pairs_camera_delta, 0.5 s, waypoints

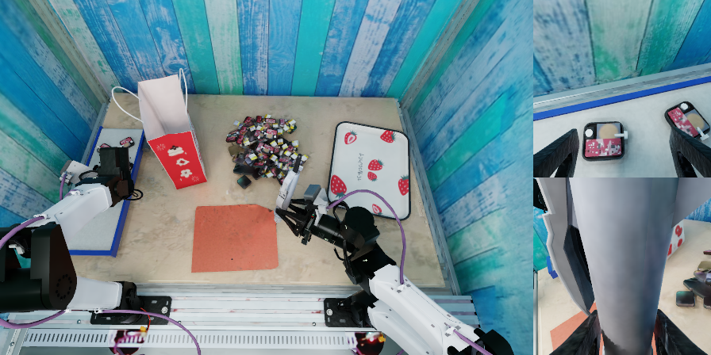R 41 73 696, -87 -39 31, 49 -63 60, 32. L -509 29 807, -82 2 57, 26 -87 41, 62. Camera 839, 2 -47 -88

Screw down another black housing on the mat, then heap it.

R: position x=+0 y=+0 z=+0 grip=-32 | L: position x=-9 y=+25 z=+11 rotation rx=-4.0 ry=-3.1 rz=-1.4 grip=+1
